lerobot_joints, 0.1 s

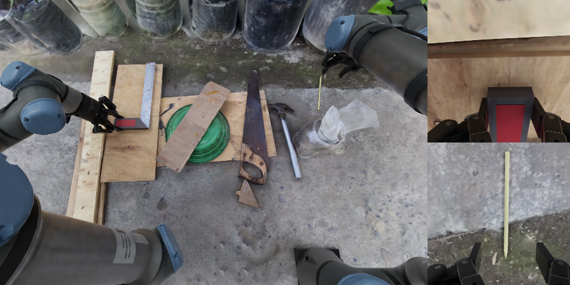R joints -90 -124 -81 -65 90 -167, 694 -429 93, -1 0 -100, 23 97 0, 60. L joints -55 -108 -114 -59 74 305, 504 403 46, 1 -34 -94, 100 2 0, 45. Camera 211 31 704, 31 1 -95, 0 -100 -1
{"right_j1.pos": -89.7, "right_j2.pos": -124.2, "right_j3.pos": -81.3, "right_j4.pos": -64.9, "right_j5.pos": 89.8, "right_j6.pos": -167.2, "right_grip.pos": 69, "left_j1.pos": -54.6, "left_j2.pos": -108.4, "left_j3.pos": -114.0, "left_j4.pos": -59.1, "left_j5.pos": 73.9, "left_j6.pos": 305.1, "left_grip.pos": 51}

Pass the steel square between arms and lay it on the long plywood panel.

{"right_j1.pos": -89.7, "right_j2.pos": -124.2, "right_j3.pos": -81.3, "right_j4.pos": -64.9, "right_j5.pos": 89.8, "right_j6.pos": -167.2, "right_grip.pos": 64, "left_j1.pos": -54.6, "left_j2.pos": -108.4, "left_j3.pos": -114.0, "left_j4.pos": -59.1, "left_j5.pos": 73.9, "left_j6.pos": 305.1, "left_grip.pos": 12}
